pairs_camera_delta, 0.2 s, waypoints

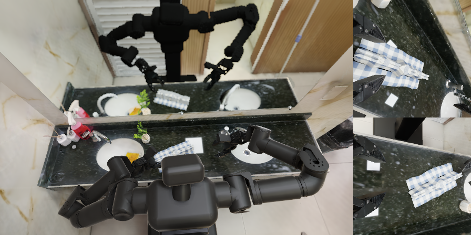R 241 203 1200, -48 46 75, -8 -87 49, 67. L -97 249 1213, 51 -8 86, 70 62 -36, 74. Camera 1272, -1 -49 -87

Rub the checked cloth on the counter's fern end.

R: position x=-2 y=+0 z=-1 rotation rx=+0.0 ry=-0.1 rz=+0.0 grip=+1 | L: position x=+26 y=-16 z=+3 rotation rx=-2.0 ry=+3.4 rz=+13.5 grip=-1
